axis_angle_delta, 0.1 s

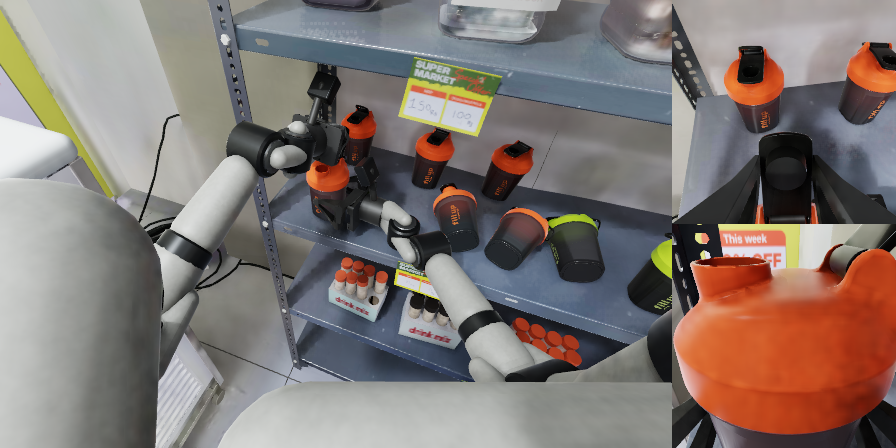R 612 71 63, 53 84 -5, 85 -53 -1, 77. L 645 53 180, 78 -49 -39, -54 -84 -1, 33. Base. Camera 63 62 532, 70 -1 -72, 0 -100 1

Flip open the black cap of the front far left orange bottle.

right position: 0.0 0.1 0.0; rotation: -0.09 0.30 0.95 0.4; gripper: 6.3
left position: 0.1 -0.1 0.3; rotation: -0.50 -0.86 -0.07 0.3; gripper: 6.2
base: 0.0 0.0 0.0
